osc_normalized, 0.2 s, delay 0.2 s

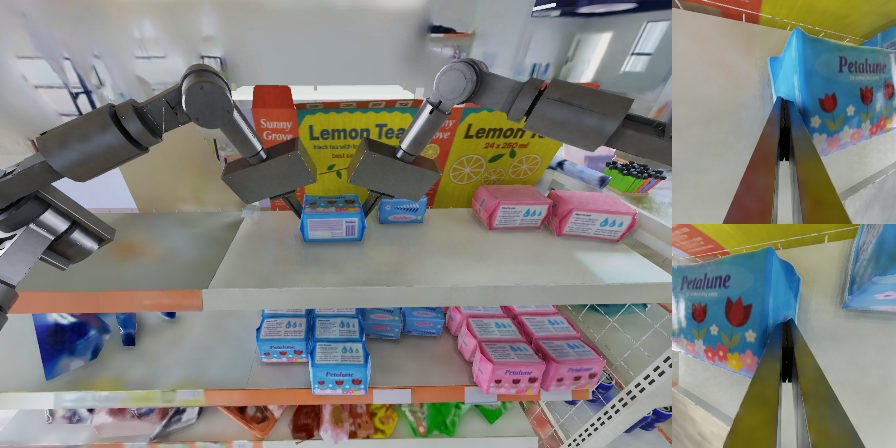R 605 -66 404, 28 37 -89, 14 -93 -34, 0. L 604 82 405, 30 -36 -88, -8 -93 35, 0. Base. Head 0 33. Camera 55 0 733, 84 0 -55, 0 -100 0

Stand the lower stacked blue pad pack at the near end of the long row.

[-0.113, -0.011, 0.101, -0.006, 0.001, -0.004, 1.00, -0.113, -0.007, 0.103, 0.004, 0.004, 0.001, 1.00, 0.000, 0.000, 0.000, 0.000, 0.000]
